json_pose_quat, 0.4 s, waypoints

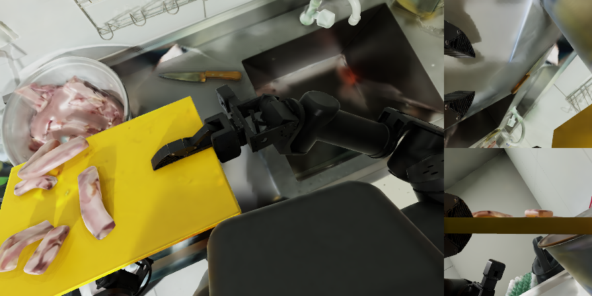R 246 127 294, -1 100 0, -53 -1 -85, 8. L 213 174 68, 65 -70 -30, -34 -62 70, 46. Camera 159 34 780, 14 -6 -99, -39 -92 0
{"right": {"position": [0.246, 0.127, 0.294], "rotation": [0.678, -0.682, 0.191, 0.196], "gripper": 0.008}, "left": {"position": [0.213, 0.174, 0.068], "rotation": [0.435, 0.806, 0.005, 0.403], "gripper": 0.046}}

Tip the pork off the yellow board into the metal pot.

{"right": {"position": [0.251, 0.126, 0.303], "rotation": [0.675, -0.677, 0.202, 0.210], "gripper": 0.000}, "left": {"rotation": [0.435, 0.805, 0.006, 0.403], "gripper": 0.044}}
